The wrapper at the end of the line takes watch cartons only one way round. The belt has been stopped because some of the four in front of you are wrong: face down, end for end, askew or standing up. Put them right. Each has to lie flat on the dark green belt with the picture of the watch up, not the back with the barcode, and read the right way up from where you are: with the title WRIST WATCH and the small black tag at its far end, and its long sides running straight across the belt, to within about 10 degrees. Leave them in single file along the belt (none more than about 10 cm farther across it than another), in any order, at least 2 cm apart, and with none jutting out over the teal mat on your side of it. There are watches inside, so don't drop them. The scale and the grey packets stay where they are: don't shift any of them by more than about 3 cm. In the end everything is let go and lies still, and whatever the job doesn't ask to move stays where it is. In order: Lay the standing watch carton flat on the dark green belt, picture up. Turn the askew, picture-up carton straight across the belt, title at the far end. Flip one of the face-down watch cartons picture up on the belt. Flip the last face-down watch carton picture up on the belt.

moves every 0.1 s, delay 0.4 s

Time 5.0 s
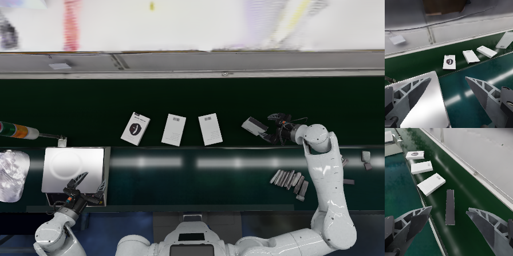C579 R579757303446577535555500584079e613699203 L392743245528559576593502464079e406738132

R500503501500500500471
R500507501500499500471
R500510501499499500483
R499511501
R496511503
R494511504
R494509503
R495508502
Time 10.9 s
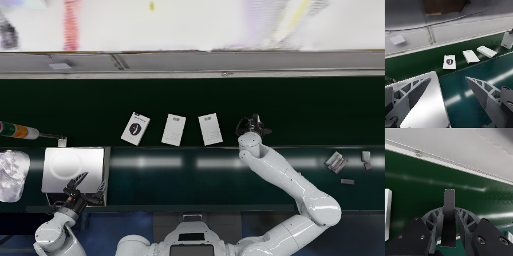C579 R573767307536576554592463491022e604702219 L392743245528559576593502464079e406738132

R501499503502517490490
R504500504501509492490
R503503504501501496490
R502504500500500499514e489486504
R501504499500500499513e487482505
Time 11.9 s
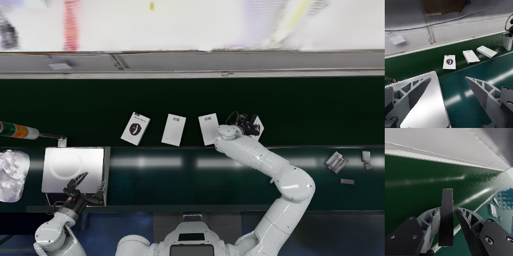C579 R571771307564567537576451457036e580687241 L392743245528559576593502464079e406738132

R498505505501499497507
R498507504500500498507
R495511503500500499507
R494512502e483499506
R494513502e481499506
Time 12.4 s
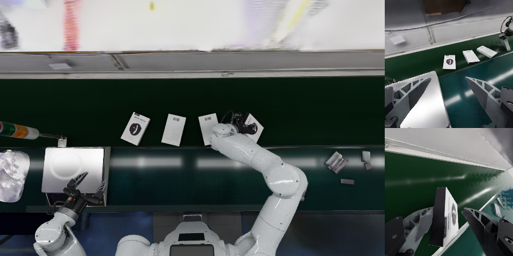C579 R566776309564567537576451458061e572685244 L392743245528559576593502464079e406738132

R496510504
R496511503
R495514502
R495515502
R495514501
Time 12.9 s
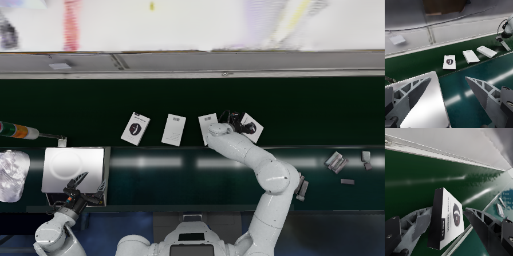C579 R563781311564567538576451457067e565686247 L392743245528559576593502464079e406738132

R496514501
R496515501
R496513501
R496513501
R497515501
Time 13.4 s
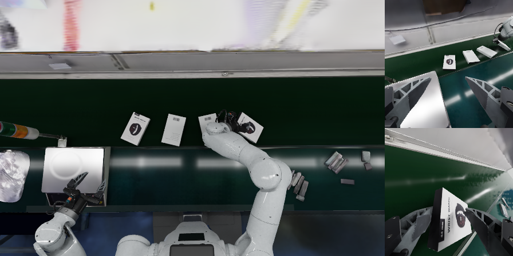C579 R561787313565566538576451457067e561691248 L392743245528559576593502464079e406738132

R497513500
R498513500
R498515501
R498513500
R497507500
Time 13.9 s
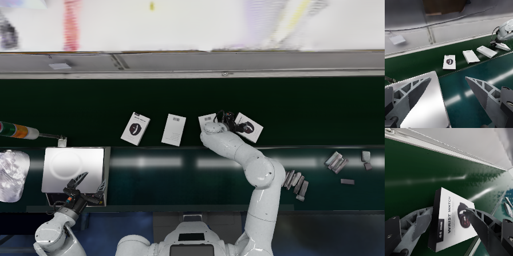C579 R559793314564567538576451457067e558696250 L392743245528559576593502464079e406738132

R495502502
R494502503
R495502502
R496502500
R497501500
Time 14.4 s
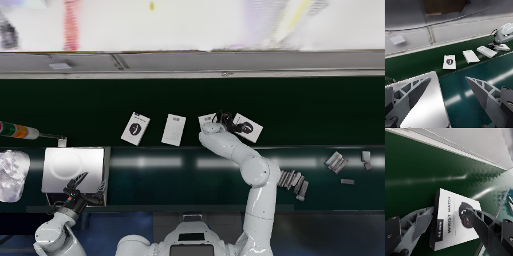C579 R557797315564566538576451457067e556700250 L392743245528559576593502464079e406738132

R494495501
R492490503
R491480505
R493472505
R493470504
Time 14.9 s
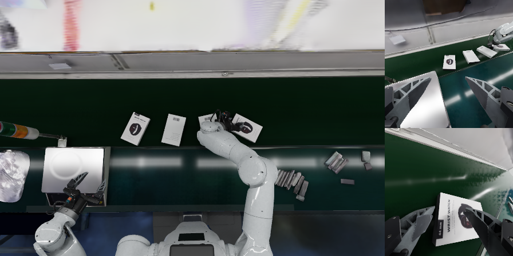C579 R555797316565566538576451457067e554700250 L392743245528559576593502464079e406738132

R495470503
R498482501
R500494500
R501501498
R501502499
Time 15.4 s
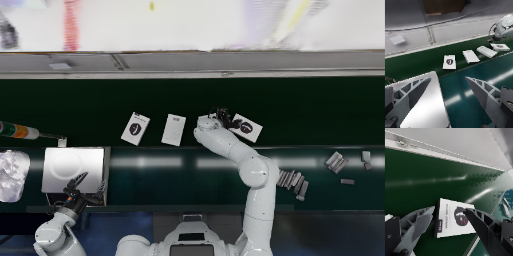C579 R552785318565566538576450457067e553694250 L392743245528559576593502464079e406738132

R502502499
R501501499
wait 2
R511494499496495503460
R520487499493490506460
R523483501495492505460
R516487501497494504466
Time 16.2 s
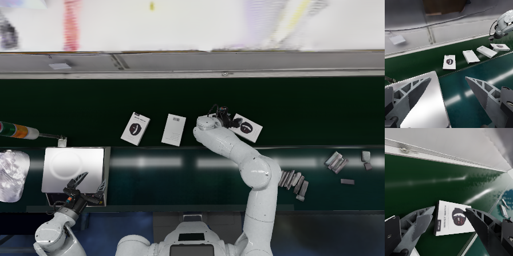C579 R551782318565566538576451457067e555691250 L392743245528559576593502464079e406738132

R512491500497494504479
R513491500497494504500
R513496501496491505500
R512501501495488506500
R513504499495488506500
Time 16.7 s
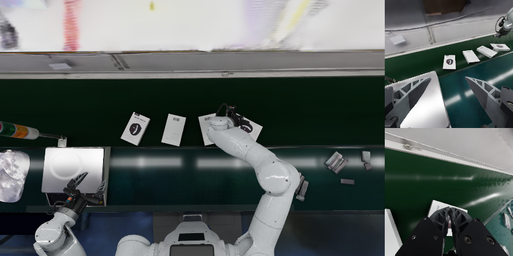C579 R559778318554575539584453473002e567684246 L392743245528559576593502464079e406738132

R513505499495488507500
R513506499495487507500
R514506499495487506500
R513507499496487506500
R513507500497488507500
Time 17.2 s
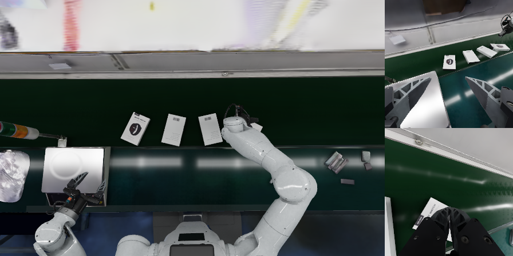C579 R564779318537583541592461495000e578680240 L392743245528559576593502464079e406738132

R515507500497488507500
R515506500498487506500
R515506500498487506500
R514506500498487506500
R515506501499488506500
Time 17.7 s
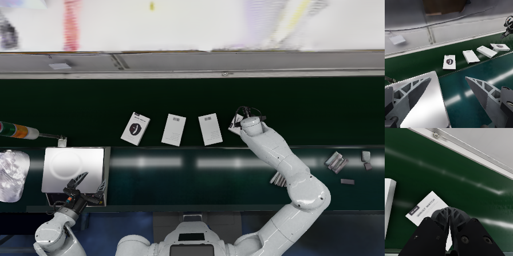C579 R569783318515590541594474523000e588681233 L392743245528559576593502464079e406738132

R515507501499487507500
R515508500500487507500
R516508500500488506500e507512497
R511506499500493503500
R508505501501494503500
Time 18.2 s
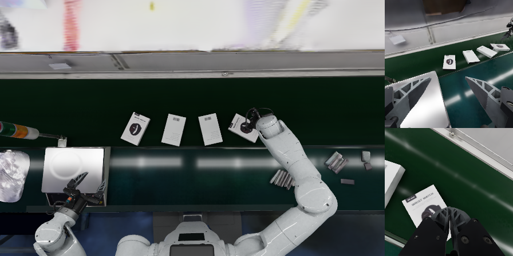C579 R575787317493592539586486548000e594683229 L392743245528559576593502464079e406738132

R505505500501490505500
R510505501501492504500
R510506500501493504500
R508505500501493504500
R508505499501493503500
